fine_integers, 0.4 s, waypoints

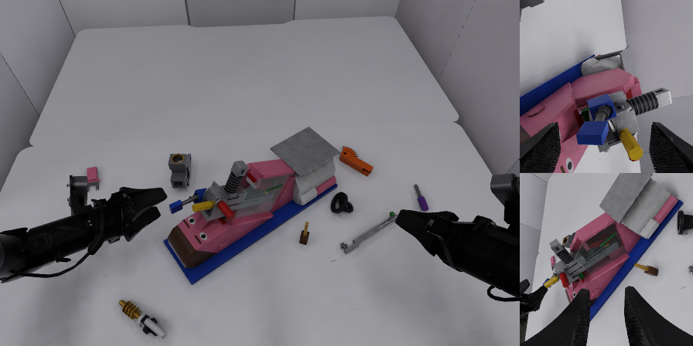R 249 -192 266, 75 46 -47, -3 -70 -72, 24. L 387 193 157, 53 -80 -29, -8 -38 92, 61. Camera 7 37 688, 63 -5 -77, -8 -100 0
24940,-19221,26567,-21769,4498,-9774,2415,38657,19334,15700,18835,2903,5975,6092

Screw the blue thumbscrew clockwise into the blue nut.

24953,-19231,26540,-21767,4520,-9750,2460,37850,18561,15181,18705,2883,5509,6206
